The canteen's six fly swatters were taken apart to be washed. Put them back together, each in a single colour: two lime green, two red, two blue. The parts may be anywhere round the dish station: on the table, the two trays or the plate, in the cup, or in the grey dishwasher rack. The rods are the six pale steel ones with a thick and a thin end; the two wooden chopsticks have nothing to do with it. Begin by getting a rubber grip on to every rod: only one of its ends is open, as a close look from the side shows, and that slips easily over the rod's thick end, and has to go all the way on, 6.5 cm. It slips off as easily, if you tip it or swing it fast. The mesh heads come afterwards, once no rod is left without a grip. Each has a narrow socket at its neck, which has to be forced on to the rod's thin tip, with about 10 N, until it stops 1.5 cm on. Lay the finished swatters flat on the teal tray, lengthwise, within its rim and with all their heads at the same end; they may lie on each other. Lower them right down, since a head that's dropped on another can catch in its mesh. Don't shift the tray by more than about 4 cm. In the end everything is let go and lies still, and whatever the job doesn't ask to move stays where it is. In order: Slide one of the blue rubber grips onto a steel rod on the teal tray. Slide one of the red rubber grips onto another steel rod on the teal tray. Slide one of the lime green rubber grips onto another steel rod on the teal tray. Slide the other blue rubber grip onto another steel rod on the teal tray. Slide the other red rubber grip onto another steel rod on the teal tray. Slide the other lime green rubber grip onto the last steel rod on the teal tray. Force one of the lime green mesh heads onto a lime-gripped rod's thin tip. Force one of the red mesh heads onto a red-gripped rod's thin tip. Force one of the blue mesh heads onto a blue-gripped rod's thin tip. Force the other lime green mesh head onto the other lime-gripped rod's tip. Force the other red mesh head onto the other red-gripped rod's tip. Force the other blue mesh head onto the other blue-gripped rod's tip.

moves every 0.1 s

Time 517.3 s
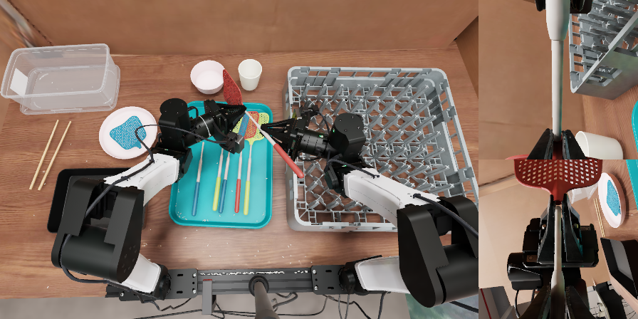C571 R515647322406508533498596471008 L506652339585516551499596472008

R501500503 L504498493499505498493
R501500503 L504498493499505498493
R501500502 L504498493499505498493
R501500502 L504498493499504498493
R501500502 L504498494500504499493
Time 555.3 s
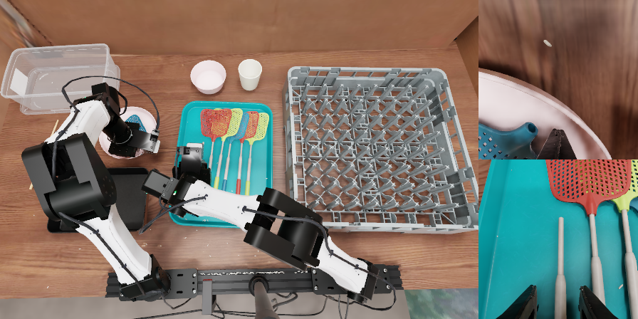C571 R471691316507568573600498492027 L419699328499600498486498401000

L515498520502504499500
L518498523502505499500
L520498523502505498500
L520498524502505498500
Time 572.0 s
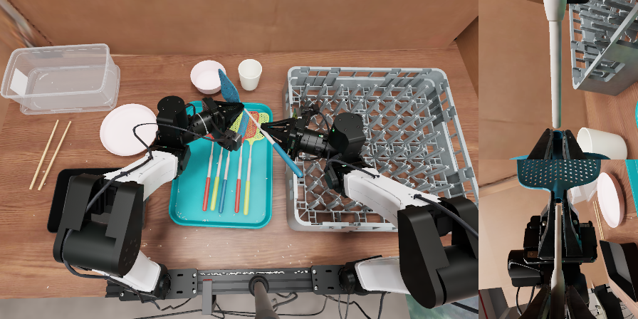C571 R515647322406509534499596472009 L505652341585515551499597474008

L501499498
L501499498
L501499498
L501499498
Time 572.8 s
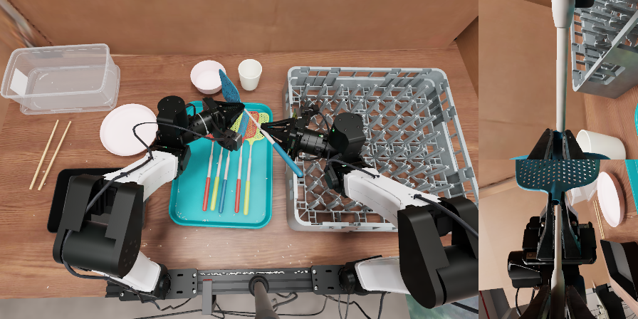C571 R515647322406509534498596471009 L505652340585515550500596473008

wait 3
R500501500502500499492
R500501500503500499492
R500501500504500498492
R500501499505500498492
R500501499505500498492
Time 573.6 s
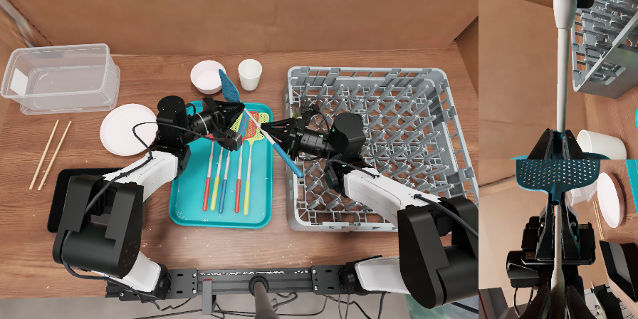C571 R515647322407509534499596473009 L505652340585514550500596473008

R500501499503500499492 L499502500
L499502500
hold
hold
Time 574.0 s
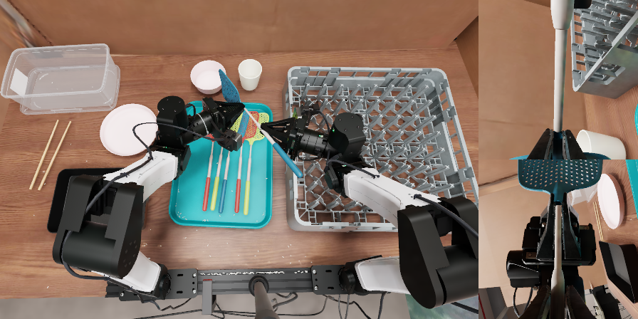C571 R515647322407509535499597474009 L505652340585515550500596473008

hold
R500502499
hold
hold
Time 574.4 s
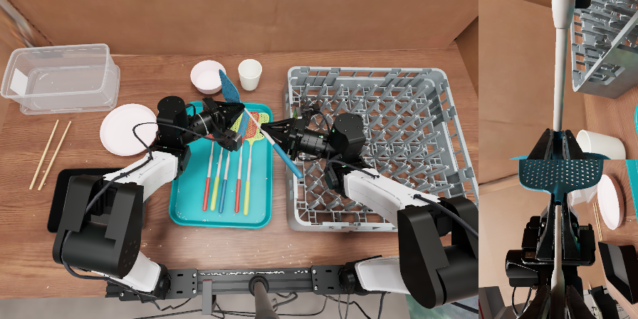C571 R515647322407509535500597475009 L505652340585515550500596473008

hold
hold
R499500500501499500492 L500501499
R499500499 L500501499500501500493
L501500499
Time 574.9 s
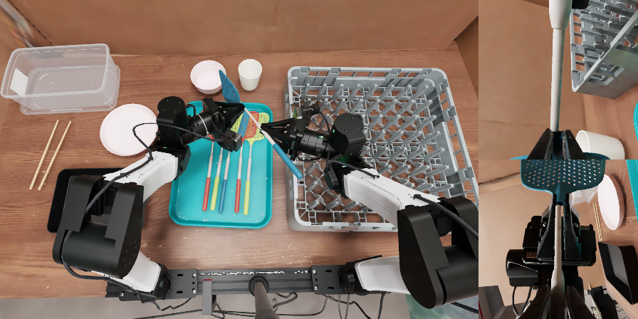C571 R515647322407508535500597476009 L505652340585515550500596472008

L501499498
L502499498500502499493
L502499497
L502500497
L502500496499503499493
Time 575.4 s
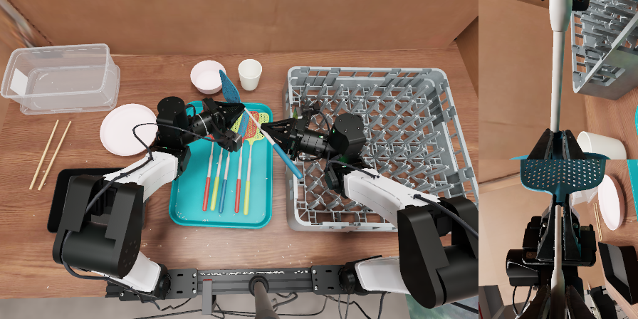C571 R515647322407508535500597477009 L505652340586514550500596473008

R500501500501500499492 L503501496499503499493
L503500496499503499493
R500501500499500500492 L503500495499504499493
R500501501496500501492 L503500495499504499493
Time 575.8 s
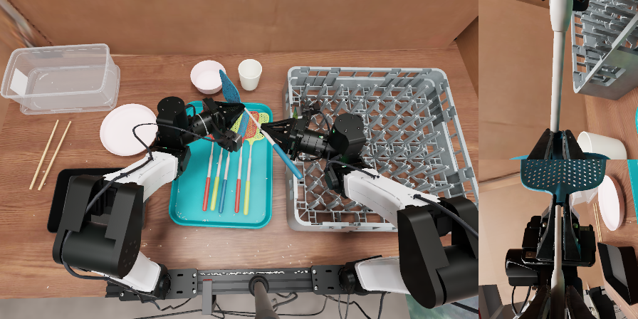C571 R515647322407508535500597478009 L505652340586514550500596473008

R500501500497500501492 L503500494499504499493
R499501500498499500492 L504500494499505499493
R500501500 L504500494499505499493
R500501502498501500492 L504500494499505499493
R500500502 L505500492500506499493
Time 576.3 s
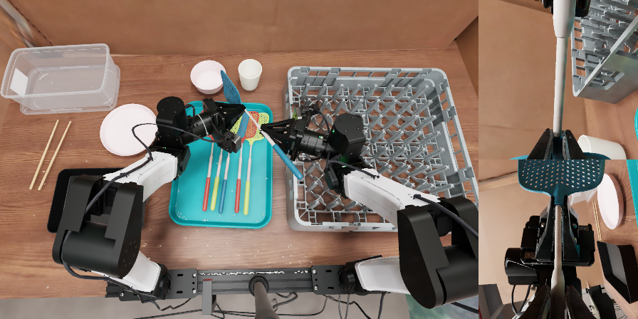C571 R515647322406508534500597477009 L505651339587513548500596473008

R500500501498501501492 L505500493501505500493
L504500494500505500493
L504500494500505500493
L504500494500504500493
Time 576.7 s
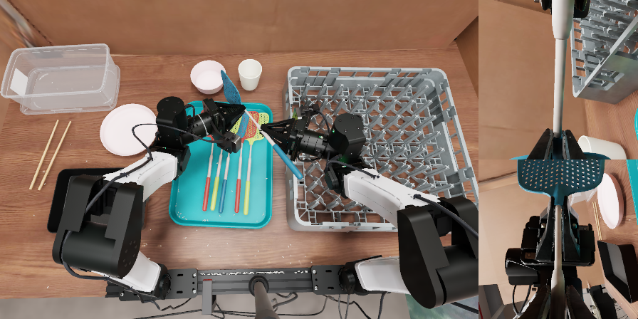C571 R515647322406508534500597476009 L505652339587513547500596473008

L504499494500504500493
L504500494500504500493
L504499495500504500493
L504499495500504499493
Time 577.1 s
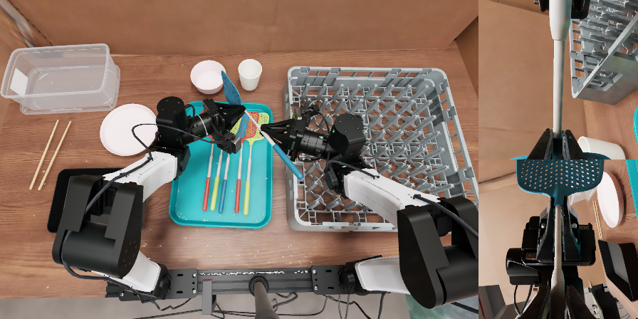C571 R515647322406508534499597474009 L506652338587514547499596473008

L504498496500503499493
R500499502 L504498497
R500499502 L503498497
R500500502 L503499498
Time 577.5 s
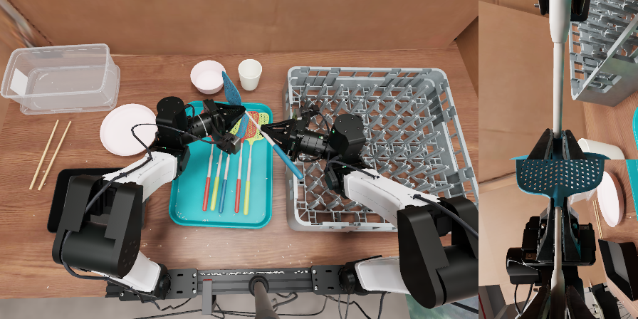C571 R515647321406508534499597474009 L506652338588514546499596473008

R501499502 L503499498
R501500502 L503499498
R501500502 L502499498
R500500502 L502499499
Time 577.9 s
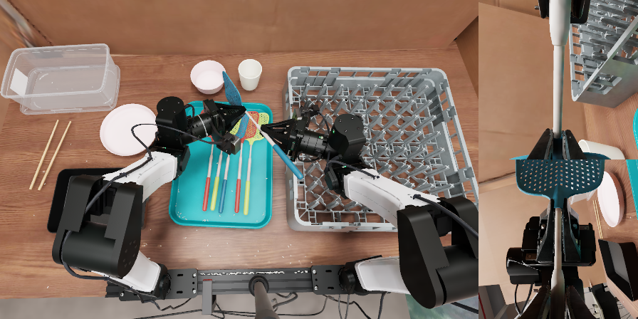C571 R515647321406508534499597475009 L506652337588513545499596473008

L502499499
hold
R495502510 L506497489
R490505518500500500492 L510494479
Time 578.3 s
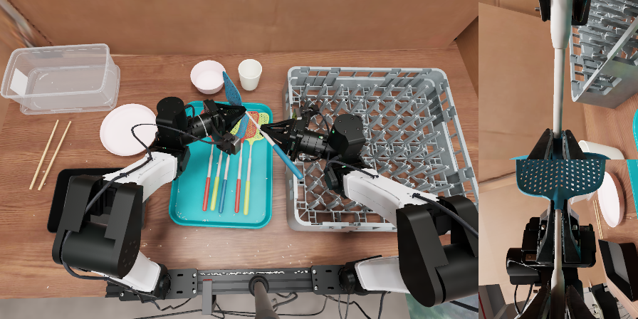C571 R515648322406508533499597475009 L505652337587514547499596473008

R488506524 L514493471
R488503529 L521487464502504499493
R490502532500505499492 L529483458502509498493
R491503536500507499492 L536482451502514497493
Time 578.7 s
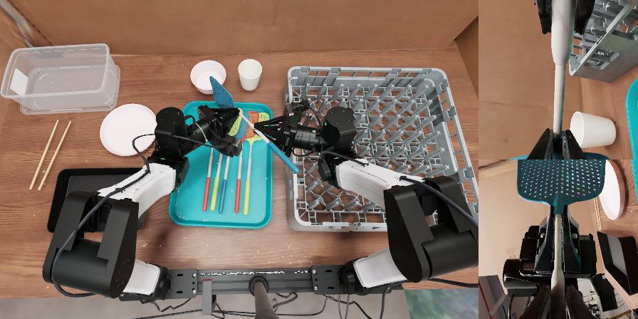C571 R511649324403507524500597475009 L501653337577518561501596472008

R494502533500509499492 L539482451502519496493
R498503532500512498492 L542484452502524496493
R500503531500514498492 L545484452502527495493
R500503531500514498492 L545484452502528495493
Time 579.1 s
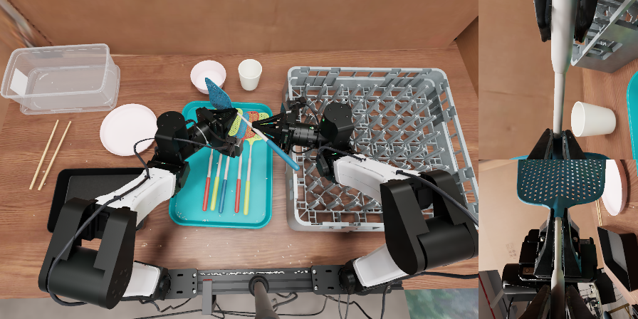C571 R510649324403506521501597475009 L500653337573518565501596472008

R504502523500514498492 L539487461502528495493
R507500516500514498492 L536488469502528495493
R509499512500514498492 L533489474502528495493
R510499509499514498492 L531491478502527495493
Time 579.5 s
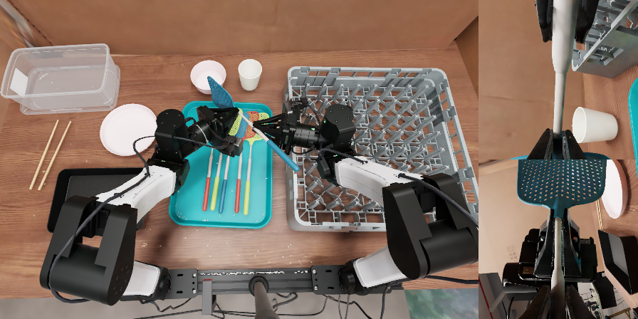C571 R511648324403506525500597476009 L501652337577517562501596472008

R509501509499512498492 L528492478502524496493
R508501506499509499492 L524494481502521497493
R507500504499508499492 L521495485502519497493
R507500502499507499492 L519495487502518498493
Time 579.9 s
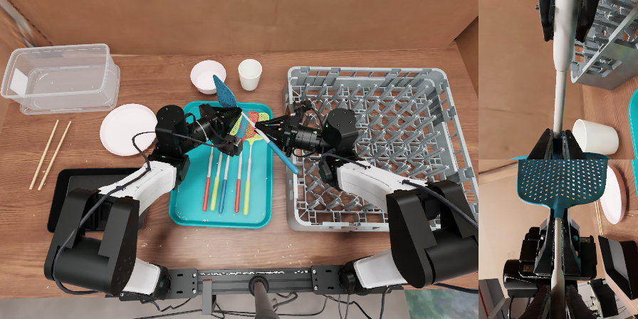C571 R512648324405507529500597476009 L503652337581516556501596472008

R507499500499506499492 L516495490502516498493
R506498499499504499492 L512496493503513498493
R506500497498503499492 L510498495502512499493
R505500497498503499492 L507499496502510499493
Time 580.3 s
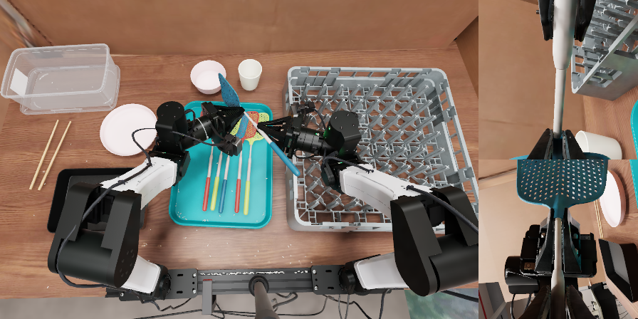C571 R513648323406507532499597476009 L505651337585514550500596472008

R504500497 L506498497502508500493
R503500498 L505499497502506500493
R502501499 L504499498501505500493
R502501499 L504500498501505500493
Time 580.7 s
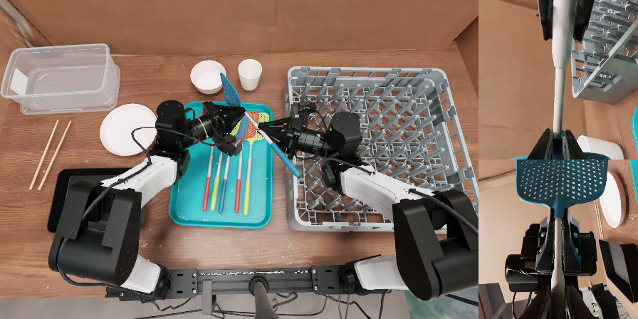C571 R514647323406508533499597476009 L505651336587514548500596473008

R502501499 L504500498501504500493
R502501499 L503500498501504500493
L503499499
L502499499
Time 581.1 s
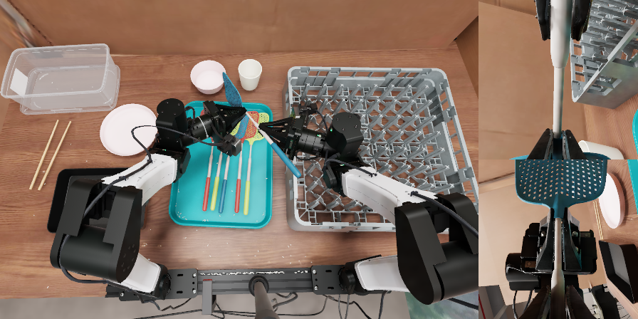C571 R514647322406508534499597475009 L506651336588513546499596473008

hold
hold
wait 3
L501500499500500500523
L500500499500500500523
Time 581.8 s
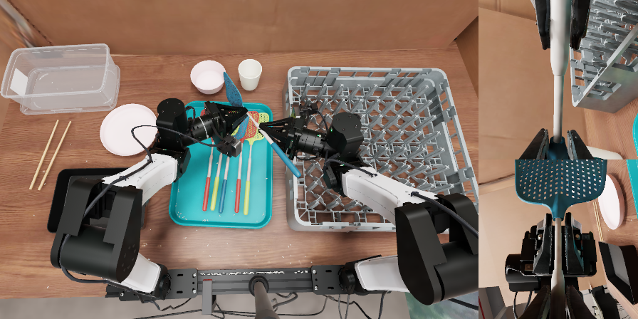C571 R515648323407509536499597475009 L508651334591512540499596474022

L499500501500499500515
R498499495501496501492 L488502515500490502500
R497499494500495501492 L474502515500487502500
R497499494500496501492 L465500509500487502500
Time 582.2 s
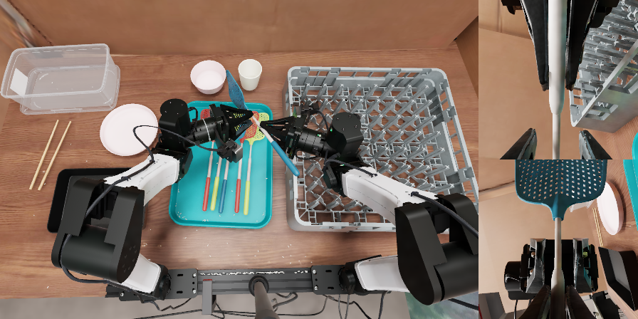C571 R515648324408509537499597474009 L509650331593511535498597474030

R490505494503497493492 L457499502499488502500
R483511495505499486492 L456499495499489502500
R479507497511501481492 L454501494495487500500
R476492503519502480492 L452504493490483498500
